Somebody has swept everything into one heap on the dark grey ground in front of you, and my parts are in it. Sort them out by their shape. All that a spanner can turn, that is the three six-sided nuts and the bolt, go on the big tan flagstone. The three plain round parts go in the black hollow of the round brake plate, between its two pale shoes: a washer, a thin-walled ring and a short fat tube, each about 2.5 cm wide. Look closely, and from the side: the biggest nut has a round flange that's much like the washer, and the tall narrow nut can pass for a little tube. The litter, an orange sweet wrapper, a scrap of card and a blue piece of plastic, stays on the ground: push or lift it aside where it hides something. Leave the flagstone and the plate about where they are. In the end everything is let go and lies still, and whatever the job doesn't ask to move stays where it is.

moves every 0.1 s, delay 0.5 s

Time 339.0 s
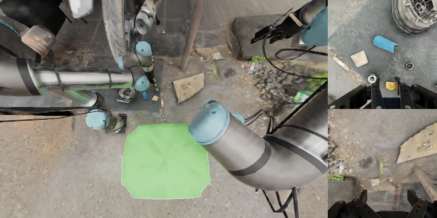C571 R621586371501588548400502499087 L472667364500600500430500572036

L493502504503488498500
L487503508506477497500
L470506518511459495500
L455508527516443494500
L449509530518434493500
L447510531519430492500
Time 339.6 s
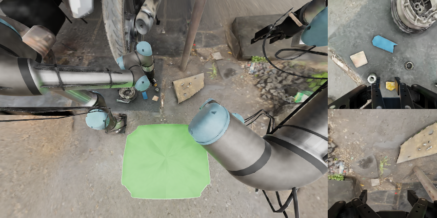C571 R621586371501588548400502499087 L472668365500600500430500572036

L458508525515444493500
L468506518511459495500
L480503511507475497500
L488501506504487498500
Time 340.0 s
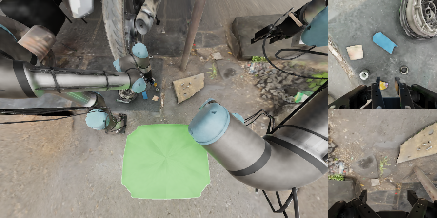C571 R621586371501588548400502499087 L465669369501599510410497543036

L493500503502493499500
L496500502501497499500
L498500501
hold
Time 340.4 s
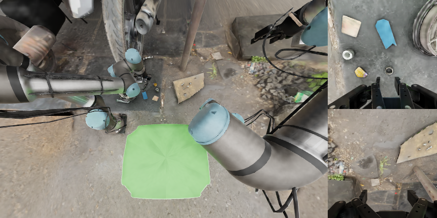C571 R621586371501588548400502499087 L456671375499597522400499499036

hold
hold
hold
hold
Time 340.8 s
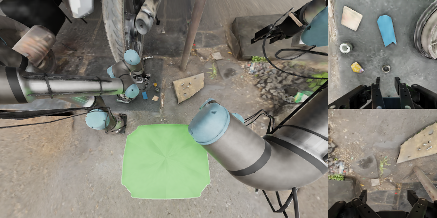C571 R621586371501588548400502499087 L454671376498597524400500493036

hold
L500507500
L500513500
L500527501
L500540501
L500542501
L500541500
L500530500
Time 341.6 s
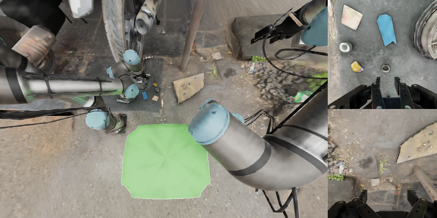C571 R621586371501588548400502499087 L454672376499597524400500493036

L500520499
L500512499
L500507500
L500505500
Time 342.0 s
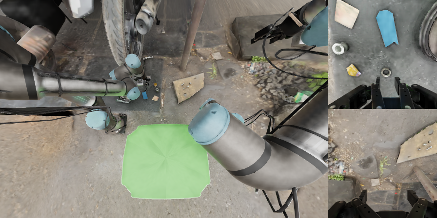C571 R621586371501588548400502499087 L454680376499597524400500493036

L500504500
L500503500
L500503500
L500502500
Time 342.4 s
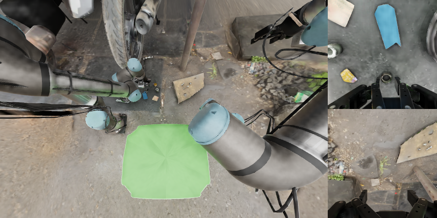C571 R621586371501588548400502499087 L454685376499597524400500493036

hold
hold
hold
hold
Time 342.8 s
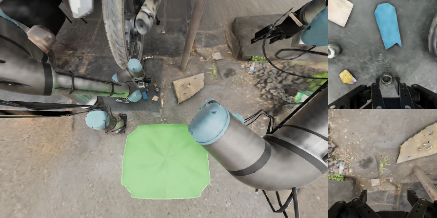C571 R621586371501588548400502499087 L454686376499597524400500493036

hold
L500501500
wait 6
L500500500
L500501500
hold
hold
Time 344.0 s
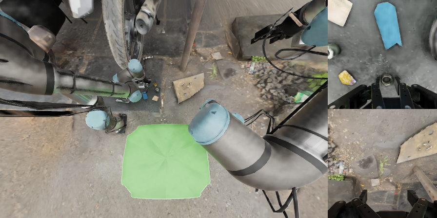C571 R621586371501588548400502499087 L454687376499597524400500493036

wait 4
L499500499
L499499499
hold
hold
L500499499500500500464
L500499500500499500464
L500499500500499500464
hold
L500499500500500500470
L501500500500501500473
L501493501500501500473
